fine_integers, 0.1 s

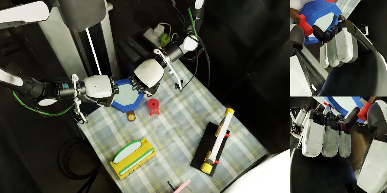R 210 -108 43, -39 38 -83, -46 -87 -18, 15, tips 45 92 65, 46 51 71, 24 75 6, 38 73 -9, 50 73 -26. L 266 33 44, -48 -20 -85, 7 -98 19, 14, tips 39 -92 70, 39 -51 72, 23 -73 11, 38 -72 -3, 48 -73 -18. Camera 631 -245 924, -34 26 -90, 61 79 0
21038,-10839,4280,-26837,5963,7022,1496,4480,9221,6547,4553,5099,7073,2392,7546,561,3821,7290,-871,4965,7269,-2597,26557,3273,4411,28435,333,-7448,1438,3891,-9202,6996,3895,-5054,7214,2306,-7279,1142,3811,-7249,-347,4765,-7314,-1826

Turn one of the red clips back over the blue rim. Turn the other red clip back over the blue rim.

22534,-11830,4308,-27862,3373,6890,0,4480,9237,6551,4554,5088,7076,2393,7546,561,3821,7290,-871,4966,7270,-2595,26173,2677,4435,27817,3034,-7376,0,3889,-9223,7003,3895,-5041,7219,2303,-7279,1138,3811,-7249,-348,4764,-7314,-1826
